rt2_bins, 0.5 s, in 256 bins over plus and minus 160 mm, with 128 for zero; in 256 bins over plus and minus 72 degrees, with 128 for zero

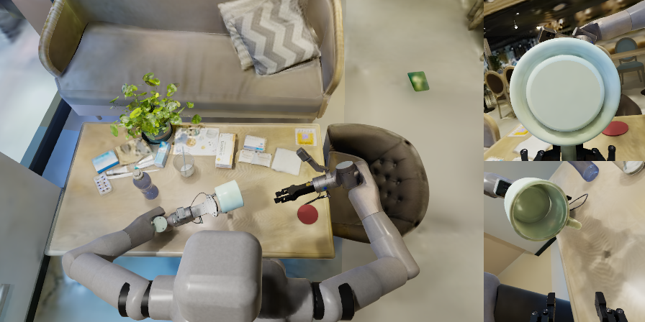R 351 -153 210, -18 91 -38, 68 -17 -71, 45. L 344 51 181, 32 -93 18, -91 -35 -20, 16. Camera -7 -39 1275, 43 2 -90, 1 -100 -2

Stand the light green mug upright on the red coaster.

0 128 170 181 162 173 117 117 128 102 131 122 120 122 255
